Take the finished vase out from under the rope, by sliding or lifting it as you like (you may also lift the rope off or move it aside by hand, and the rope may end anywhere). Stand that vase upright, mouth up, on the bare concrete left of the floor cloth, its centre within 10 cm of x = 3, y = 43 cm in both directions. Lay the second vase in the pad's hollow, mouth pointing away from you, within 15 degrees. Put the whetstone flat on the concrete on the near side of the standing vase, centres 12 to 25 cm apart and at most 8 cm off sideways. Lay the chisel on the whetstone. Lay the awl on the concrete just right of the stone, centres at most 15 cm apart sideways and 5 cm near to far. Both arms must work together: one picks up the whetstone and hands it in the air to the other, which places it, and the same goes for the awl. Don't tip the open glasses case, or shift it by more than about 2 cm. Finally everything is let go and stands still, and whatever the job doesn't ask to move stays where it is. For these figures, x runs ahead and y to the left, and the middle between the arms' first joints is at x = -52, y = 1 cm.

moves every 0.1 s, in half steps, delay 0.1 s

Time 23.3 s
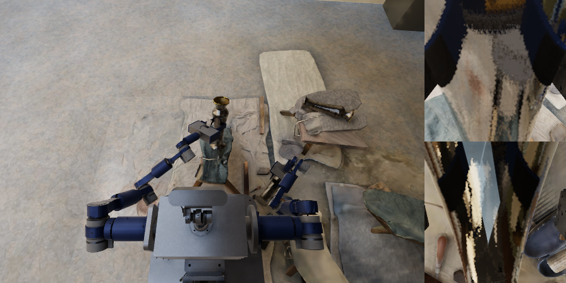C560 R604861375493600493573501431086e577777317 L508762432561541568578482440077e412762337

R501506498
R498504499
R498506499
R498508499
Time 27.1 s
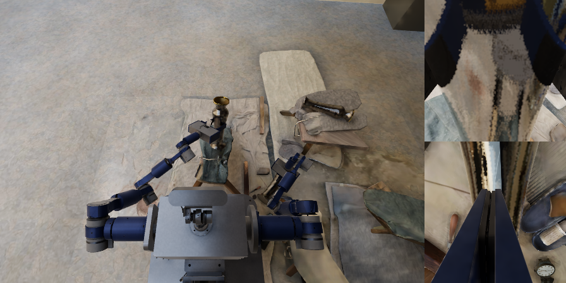C560 R603847375493600495573502432000e575777317 L508762432561541568578482440077e412762337

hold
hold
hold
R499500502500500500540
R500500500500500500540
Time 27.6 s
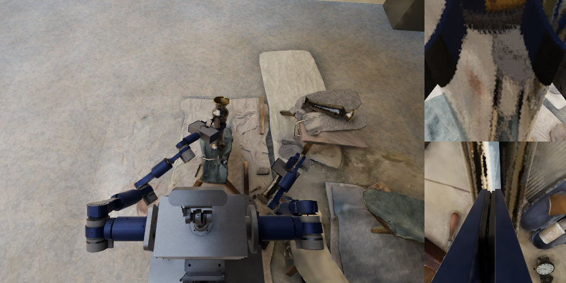C560 R603847375493600495573502432019e575777317 L508762432561541568578482440077e412762337

R500500500500500500540
R500500500500500500540
R500500500500500500532
R500500500500500500512
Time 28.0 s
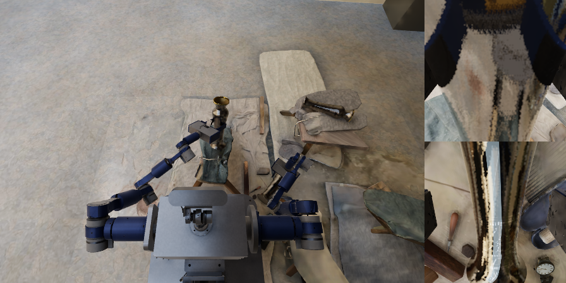C560 R603847375493600495573502432084e575777317 L508762432561541568578482440077e412762337

hold
hold
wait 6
R506512502
R509524504497500501500
